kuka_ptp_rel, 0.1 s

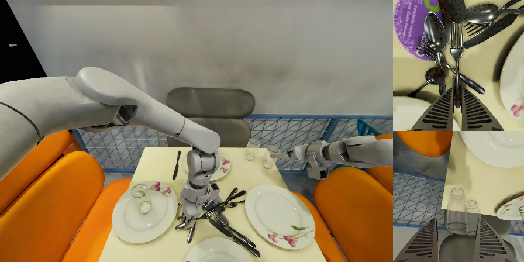R joints 58 -82 -141 -101 -92 11 3, 634 -386 147, 70 19 -69, -27 96 0, 91. L joints -43 7 126 -88 -122 64 21, 359 67 20, -9 19 -98, -92 -39 1, 16. Base. Camera 54 19 692, 81 2 -58, 2 -100 0

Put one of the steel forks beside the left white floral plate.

R: GRIP(92.2)
L: PTP_REL {A1 -1.42, A2 0.54, A3 -0.33, A4 -1.29, A5 -1.51, A6 0.44, A7 0.67}
L: GRIP(11.1)
